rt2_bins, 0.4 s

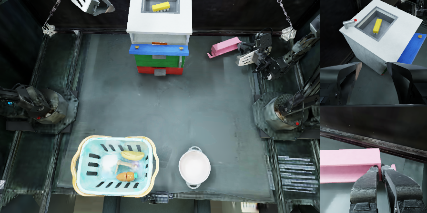R 328 -336 52, 88 37 -29, 39 -92 1, 3. L 226 175 359, 41 -58 -70, -82 -58 1, 42. Camera -244 3 777, 34 2 -94, 3 -100 -1

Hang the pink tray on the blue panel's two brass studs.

0 121 142 198 151 99 138 255 128 128 128 128 128 128 92
